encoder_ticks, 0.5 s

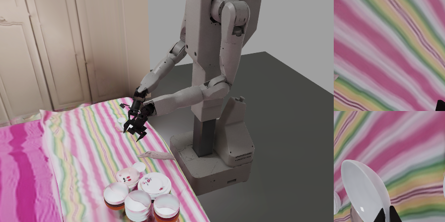R joints -4 -19 33 69 -88 -20 -11, 530 -72 97, 54 49 -69, -34 -62 -71, 4. L joints 2 2 -6 -78 70 30 -43, 582 156 164, 49 -12 -86, 62 -65 44, 89. Torso joints -240. Base. Camera 892 1557 1315, -30 -77 -56, -93 36 0
1999,1832,2422,2830,1048,1823,1924,4,2069,2068,1980,1155,2840,2385,1563,89,-240,0,0,2048

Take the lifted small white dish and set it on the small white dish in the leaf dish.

2030,1759,2352,2879,953,1679,1834,1,2068,2069,1981,1154,2843,2386,1563,90,-240,0,0,2048
